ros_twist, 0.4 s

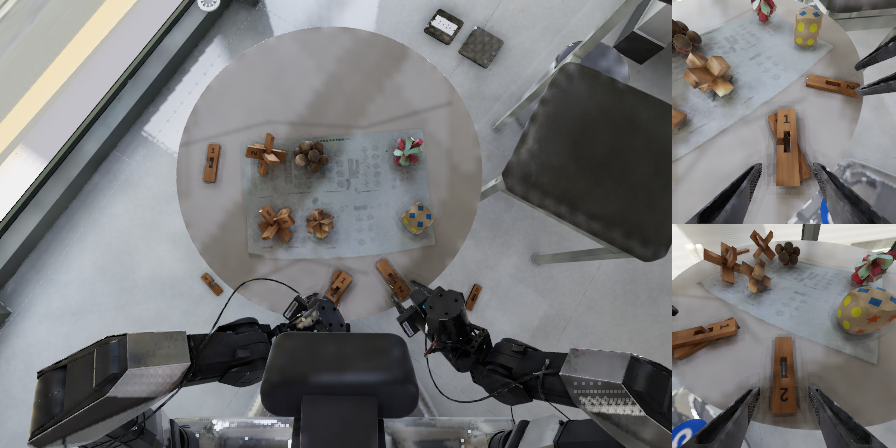R 265 -130 466, 46 34 -82, 59 -81 0, 46. L 238 36 479, 33 -27 -90, -61 -80 1, 49. Camera 302 0 1161, 15 2 -99, 0 -100 -2

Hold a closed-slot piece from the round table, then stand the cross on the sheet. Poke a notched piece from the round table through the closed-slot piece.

right_twist: {linear: {x: 0.006, y: 0.006, z: -0.022}, angular: {x: 0.00, y: 0.00, z: 0.00}}
right_gripper: {position: 0.046}
left_twist: {linear: {x: -0.007, y: 0.001, z: -0.028}, angular: {x: 0.00, y: 0.00, z: 0.00}}
left_gripper: {position: 0.050}
